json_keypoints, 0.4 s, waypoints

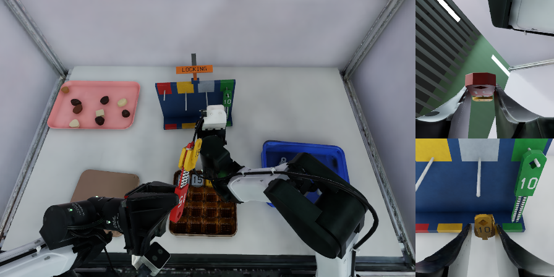R 436 -26 125, 100 5 -6, 5 -100 2, 23. L 132 26 356, -15 -92 35, 63 -36 -69, 26. Camera 27 -23 737, 49 1 -87, 1 -100 0
{"right": {"points": [316.8, -32.1, 132.0, 435.3, -4.3, 124.2, 437.6, -47.2, 125.0]}, "left": {"points": [149.5, 137.3, 313.5, 145.9, 18.2, 340.1, 117.2, 34.8, 371.6]}}

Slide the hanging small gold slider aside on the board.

{"right": {"points": [328.9, -27.4, 140.5, 448.0, -9.9, 136.8, 449.3, -29.9, 136.9]}, "left": {"points": [149.6, 137.2, 313.4, 137.8, 22.7, 348.7, 125.3, 30.0, 362.5]}}
